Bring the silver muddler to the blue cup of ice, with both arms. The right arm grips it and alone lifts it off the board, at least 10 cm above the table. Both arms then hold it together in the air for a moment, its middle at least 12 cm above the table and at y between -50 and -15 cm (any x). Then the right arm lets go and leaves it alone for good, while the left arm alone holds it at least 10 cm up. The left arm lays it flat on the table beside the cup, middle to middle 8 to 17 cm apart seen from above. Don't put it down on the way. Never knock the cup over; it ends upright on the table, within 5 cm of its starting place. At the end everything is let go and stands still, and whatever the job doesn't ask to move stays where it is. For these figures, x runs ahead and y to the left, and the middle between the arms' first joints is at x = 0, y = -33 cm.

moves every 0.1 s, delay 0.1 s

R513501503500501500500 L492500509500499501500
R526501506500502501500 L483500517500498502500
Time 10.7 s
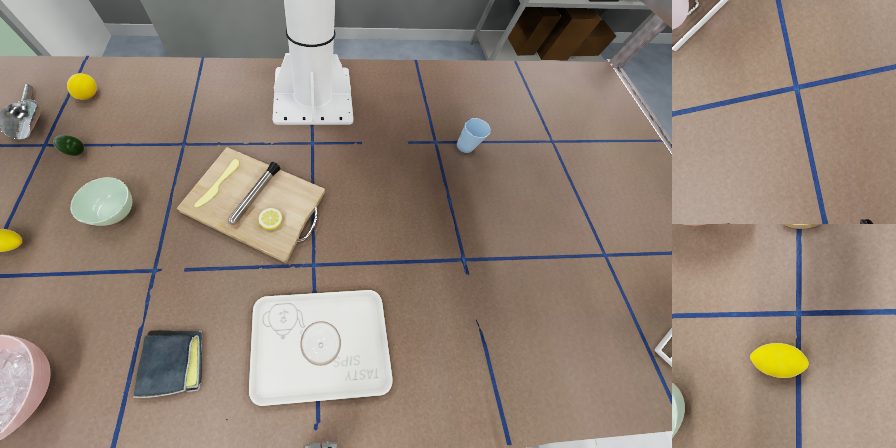C565 R289617327514599495401514496088 L704615340501600496401502515087

R548503510501504501500 L469499532501497504500
R565504514501506501500 L457499543501496505500
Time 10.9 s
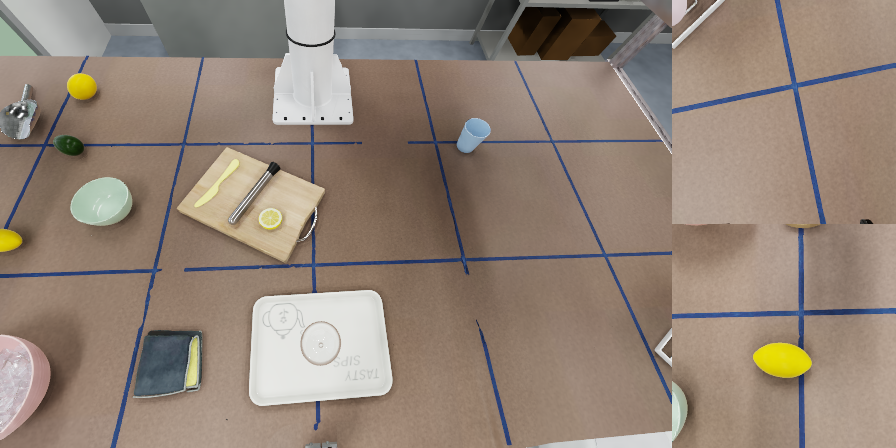C565 R292618328514599495401514497088 L702615342500600496401501514087

R582505518501507502472 L445498555502495506472
R593506521501509502472 L437498563502494507472
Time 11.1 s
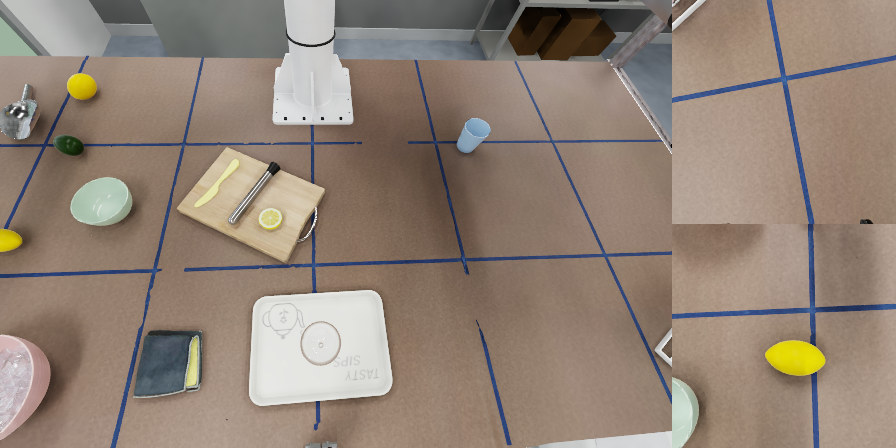C565 R301618329513599495401513500088 L696615348498600496401499513087

R601507523501509502472 L431497569502494508472
R605507524502510502490 L428497572502494508490
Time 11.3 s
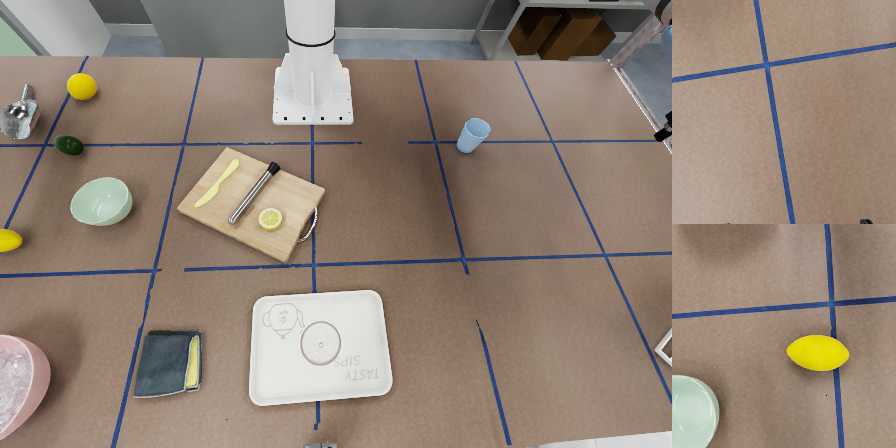C565 R312619331512599495401512504081 L689615356495600497401496510071

R608508525502510502480 L426497574502494509489
R609508525502510502495 L426497574502493509500
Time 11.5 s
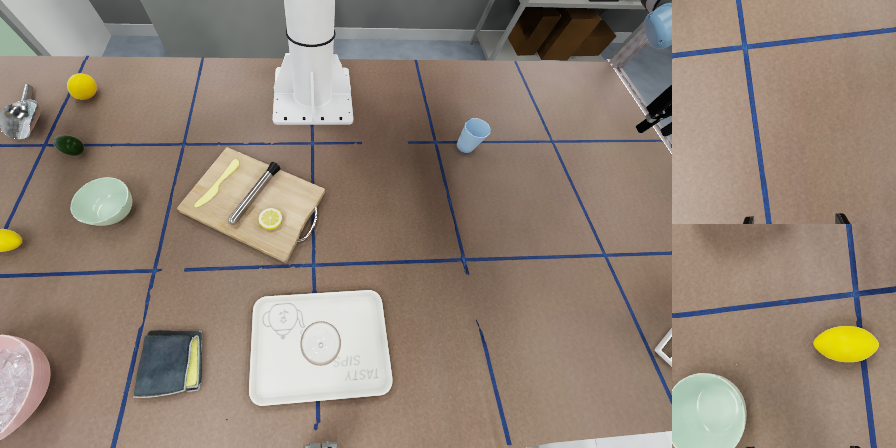C565 R325620334511599495401511508060 L680615365492600498401492507059

R609509525501510502500 L426496574502493509500
R609510525501510502500 L427496574502493509500
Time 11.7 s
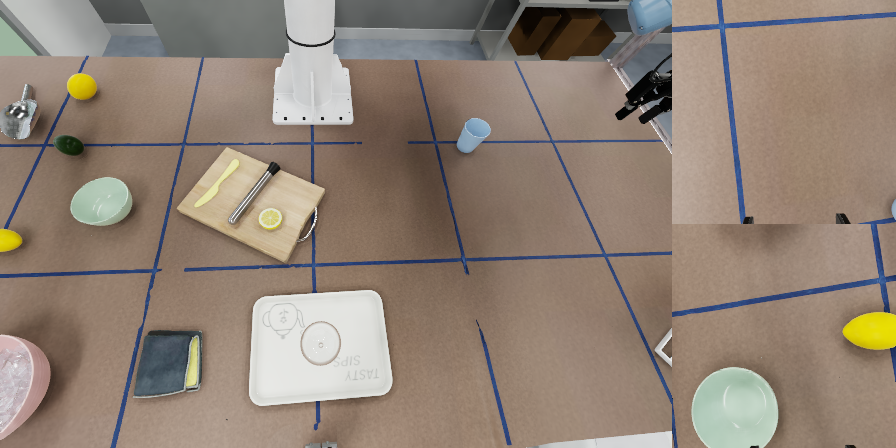C565 R338621336510599496401510512060 L672615374488599498401489504059

R609510525501510502500 L432496568502494508500
R609510525501509502500 L438496563502494507500
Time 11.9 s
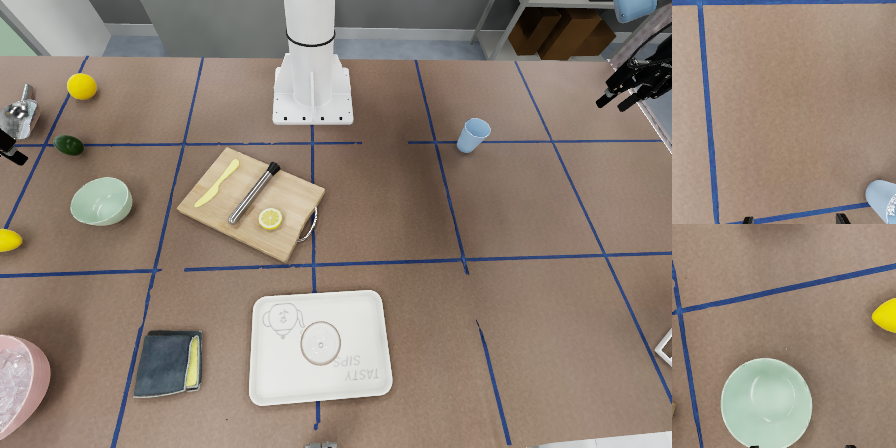C565 R348622339509600496402509516060 L665615380486599499401486502059

R609511525501509502500 L449496552501496506500
R609512526502510502500 L458497542501496505500
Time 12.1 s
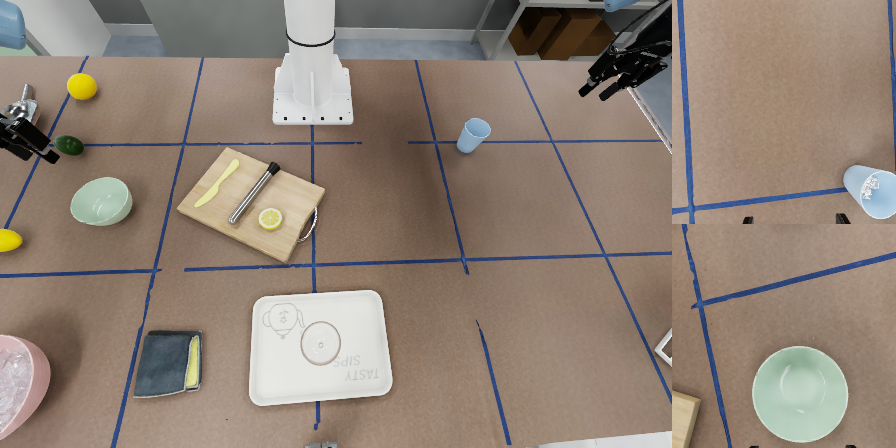C565 R364624342507600496402508521060 L656615390482598499402482499059

R609513526502510502500 L472497528501498503500
R609513526502510502500 L482498517
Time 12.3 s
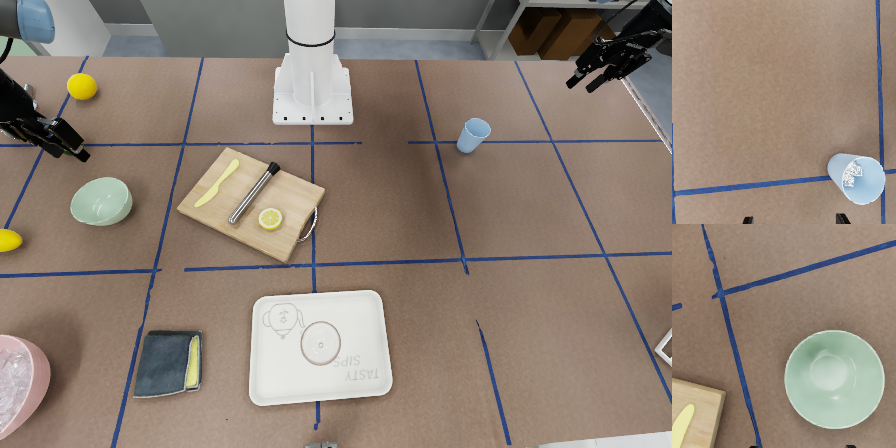C565 R377625344506600496403507525060 L652614395480598499402480497059

R609513526501510502500 L490498509
R609514525501510502500 L495499505
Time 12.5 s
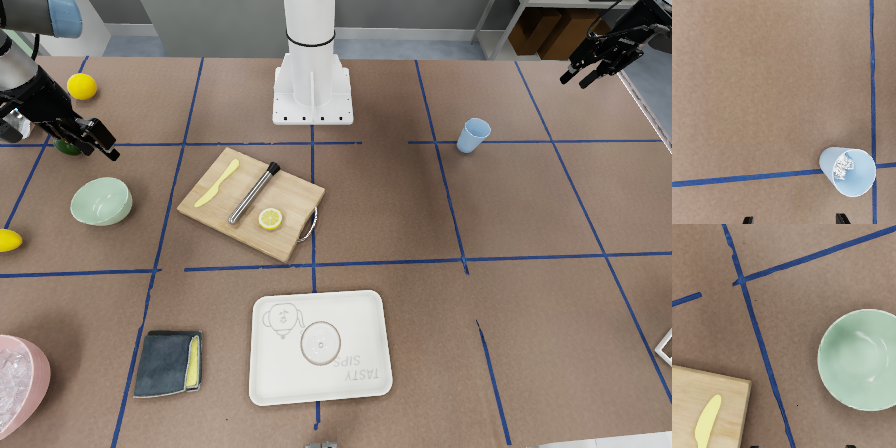C565 R390627347505600497404506529060 L650614396480598500402480497059

R609514525501510502500 L497499502
R608515525501510502500
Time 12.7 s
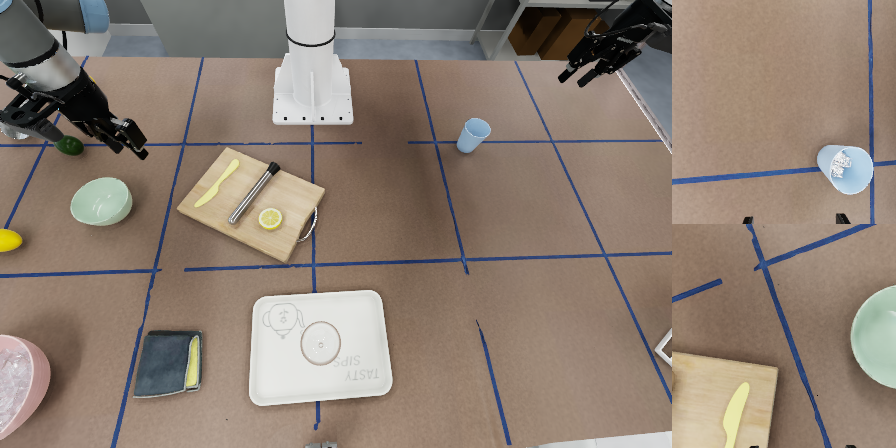C565 R403629350504600497406505533060 L649614397480598500402480497059

R608516526502510502500
R607517526502510502500
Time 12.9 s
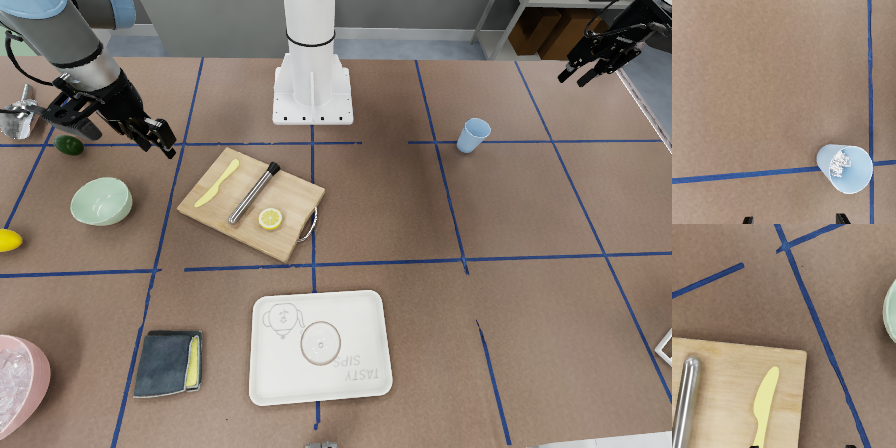C565 R416631352503600498407504537060 L649614397480598500402480497059

R607518526502510502500
R607518525502510502500
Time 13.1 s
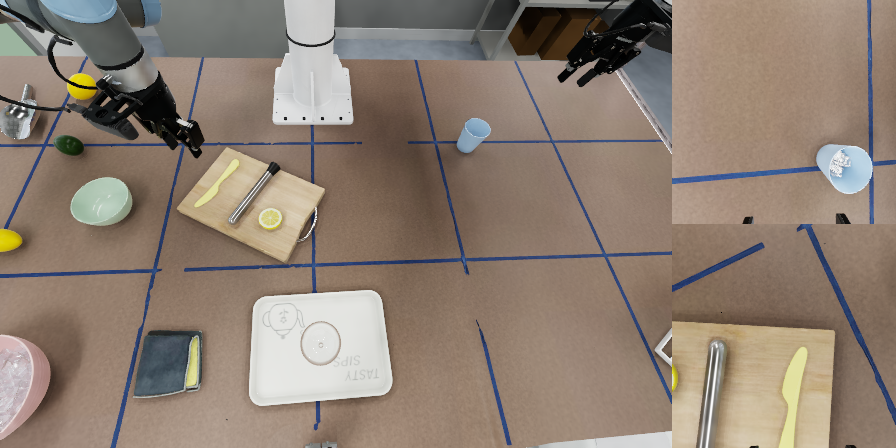C565 R429633355503600498409503541060 L649614397480598500402480497059

R600517524501509502500
R593516522501508502500
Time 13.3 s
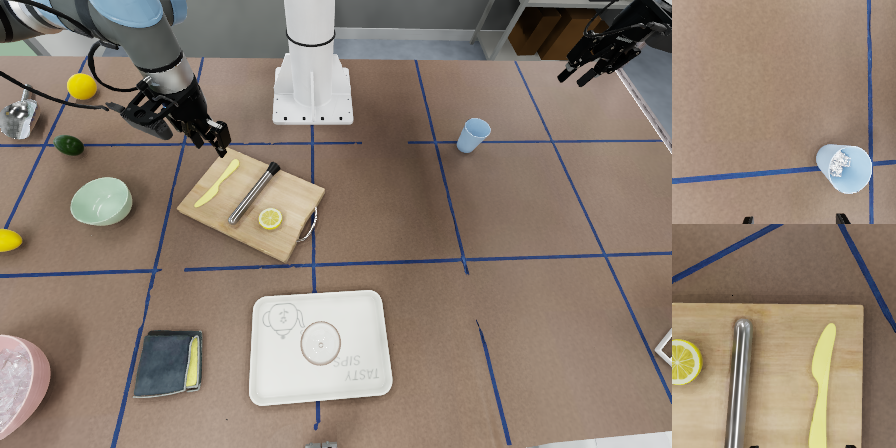C565 R442635358502600499410502544060 L649614397480598500402480497059

R576513518501507502500
R562511515501505501500
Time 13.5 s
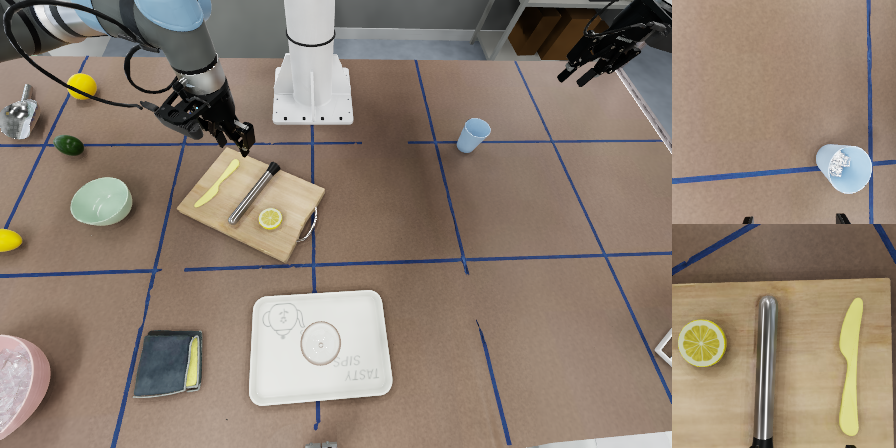C565 R452637360501600499412501547060 L649614397480598500402480497059

R542507511501504501500
R526505507
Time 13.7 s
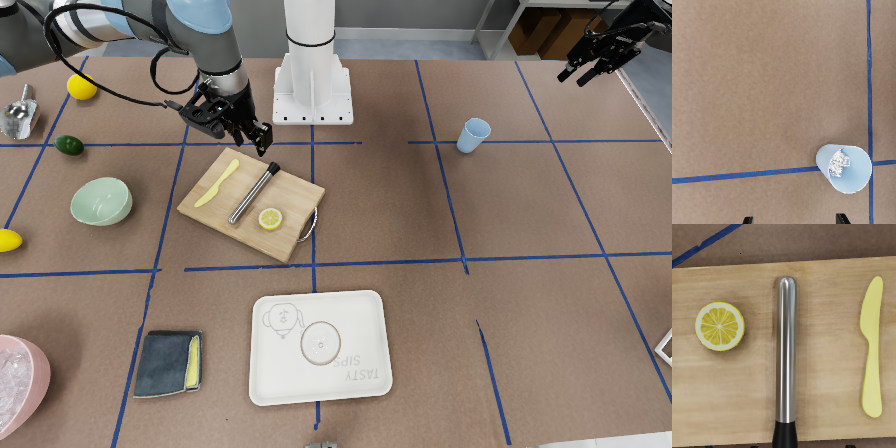C565 R459638361500600500413501549060 L649614397480598500402480497059

R514503504
R507502502
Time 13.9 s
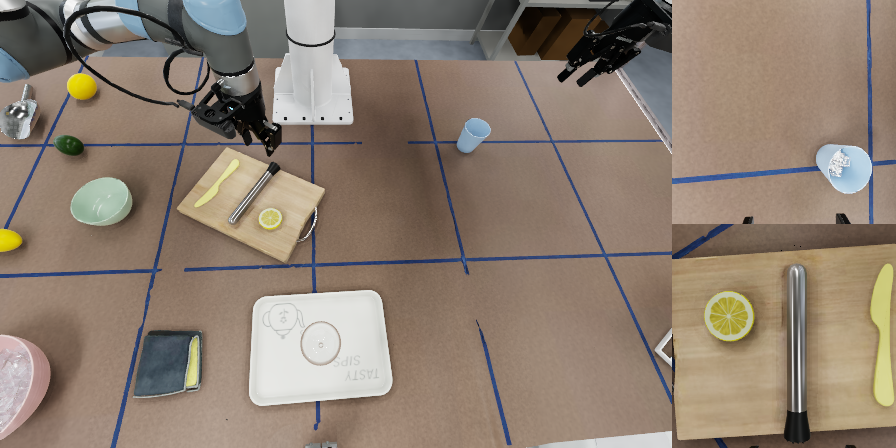C565 R462638362500600500414500550060 L649614397480598500402480497059

R504501501
R502500501
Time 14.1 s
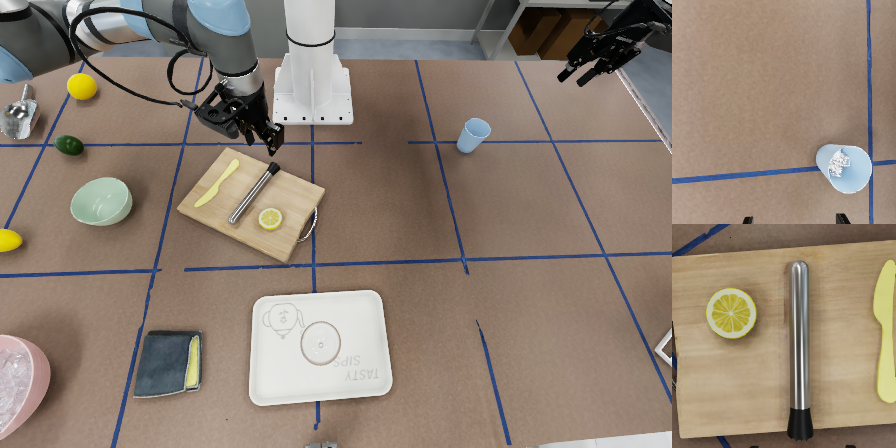C565 R463639362500600500414500550060 L649614397480598500402480497059

hold
hold
